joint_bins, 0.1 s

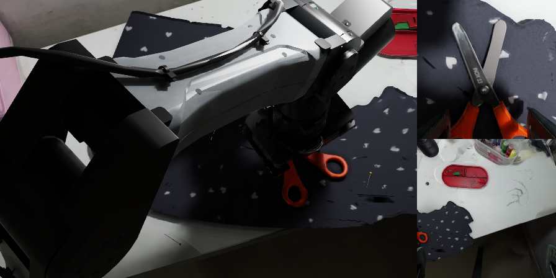R joints -12 77 99 -84 -7 -12, 279 -271 312, 47 1 -88, 3 -100 0, 98. L joints -45 116 82 -56 0 -79, 262 -32 33, -1 0 -100, 56 -83 0, 62. Camera -1 3 708, 38 10 -92, 3 -100 -9

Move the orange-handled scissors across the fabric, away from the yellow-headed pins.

128 128 128 128 128 128 255 128 128 128 128 128 128 160
